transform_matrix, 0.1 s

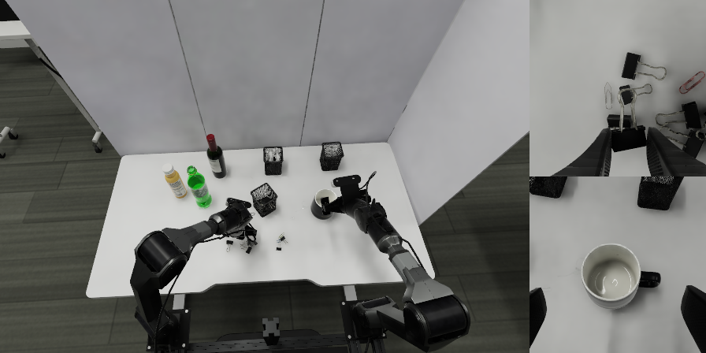R 334 -248 200, 64 12 -75, 18 -98 -1, 99. L 275 105 72, 11 18 -98, -19 -96 -20, 25. Camera -95 -14 1040, 53 0 -85, -3 -100 -2
right matrix: 0.743 0.178 0.645 0.334 0.130 -0.984 0.122 -0.248 0.656 -0.007 -0.755 0.200; gripper: 0.099
left matrix: 0.975 -0.190 0.112 0.275 -0.208 -0.961 0.180 0.105 0.073 -0.198 -0.977 0.072; gripper: 0.025

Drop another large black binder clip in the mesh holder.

right matrix: 0.743 0.178 0.645 0.334 0.130 -0.984 0.122 -0.248 0.656 -0.007 -0.754 0.200
left matrix: 0.974 -0.198 0.106 0.275 -0.214 -0.962 0.169 0.101 0.069 -0.188 -0.980 0.080; gripper: 0.016
